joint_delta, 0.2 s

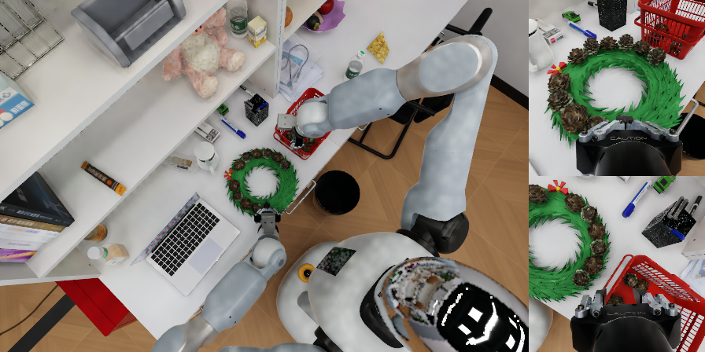R joints -108 -58 44 114 120 -33 9, 444 -270 161, 21 -7 -98, 61 -77 19, 46. L joints 10 -50 74 -120 -81 20 -45, 369 -53 38, 47 -47 -74, -71 -71 0, 0. Camera 223 118 1227, 18 -20 -96, -73 -68 0

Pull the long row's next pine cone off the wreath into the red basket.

R472437549508785530653499
